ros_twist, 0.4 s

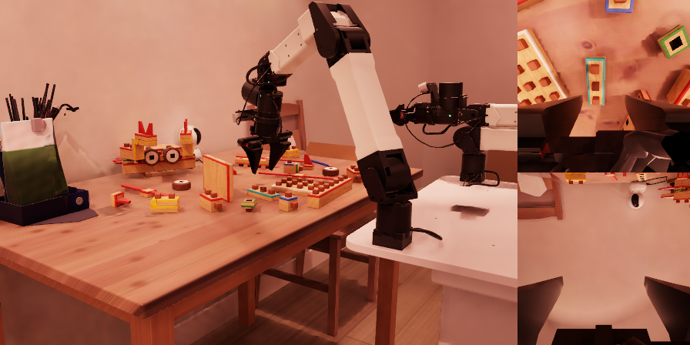R 246 -309 190, 100 -2 -5, 3 100 3, 88. L 401 131 84, 17 -7 -98, 23 97 -3, 55. Camera -296 1139 334, 56 -80 -21, -82 -58 0

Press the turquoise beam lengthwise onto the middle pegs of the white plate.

right_twist: {linear: {x: 0.000, y: 0.000, z: 0.000}, angular: {x: 0.00, y: 0.00, z: 0.00}}
right_gripper: {position: 0.088}
left_twist: {linear: {x: 0.021, y: -0.023, z: -0.024}, angular: {x: 0.08, y: 0.18, z: -0.03}}
left_gripper: {position: 0.054}
